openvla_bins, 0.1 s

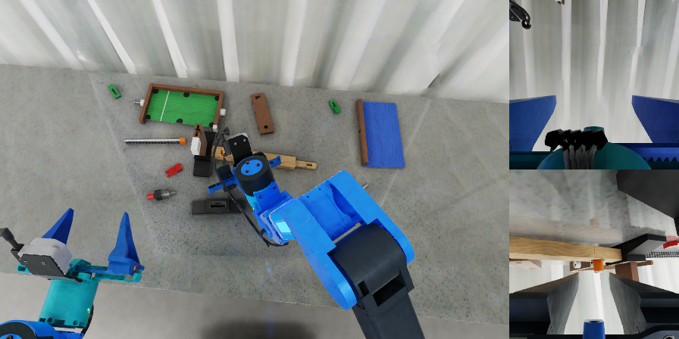R -51 -25 770, -41 -49 77, -90 36 -24, 35. L -234 73 483, 8 -88 46, -100 -5 8, 84. Camera 750, 0 -38 -92

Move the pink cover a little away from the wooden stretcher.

133 131 123 109 123 146 111 128 128 128 128 128 128 255
